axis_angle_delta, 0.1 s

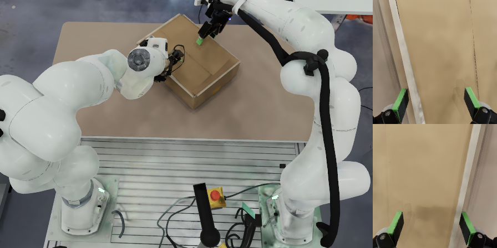R 605 -40 103, -30 45 -84, 65 -54 -53, 87. L 472 86 102, 53 -21 -82, 51 -69 51, 87. Camera -266 0 1111, 44 2 -90, 4 -100 0

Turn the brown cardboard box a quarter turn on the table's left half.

right position: -0.9 0.8 0.2; rotation: 0.00 0.35 -0.94 4.0
left position: 0.5 0.7 0.5; rotation: -0.14 -0.04 -0.99 3.9
